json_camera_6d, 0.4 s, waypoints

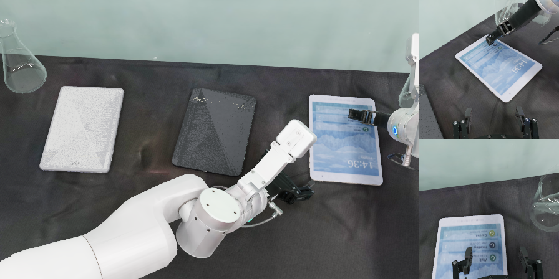R 314 -42 986, -3 -13 99, 99 16 6, 70. L 143 56 911, 57 -23 79, 69 66 -31, 69. Camera 840, 0 -56 -83
{"right": {"position": [0.314, -0.042, 0.986], "rotation": [0.167, -0.978, -0.125, 0.985, 0.161, 0.056], "gripper": 0.070}, "left": {"position": [0.143, 0.056, 0.911], "rotation": [0.442, -0.719, -0.537, 0.689, 0.655, -0.310], "gripper": 0.069}}

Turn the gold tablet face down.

{"right": {"position": [0.314, -0.042, 0.986], "rotation": [0.168, -0.978, -0.126, 0.985, 0.162, 0.056], "gripper": 0.070}, "left": {"position": [0.159, 0.058, 0.912], "rotation": [0.415, -0.759, -0.502, 0.628, 0.638, -0.445], "gripper": 0.070}}
